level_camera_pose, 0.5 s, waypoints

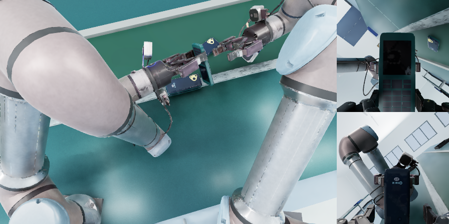R 146 572 427, -86 0 -51, -39 62 67, 78. L 72 543 410, 86 0 50, -39 62 68, 59. Camera 765, -3 92 38, 100 3 0
R536643357414500449461562567078 L518636353586500550461562568059

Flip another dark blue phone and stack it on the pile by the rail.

R523643349414500449461562568078 L518636353586500550461562568040
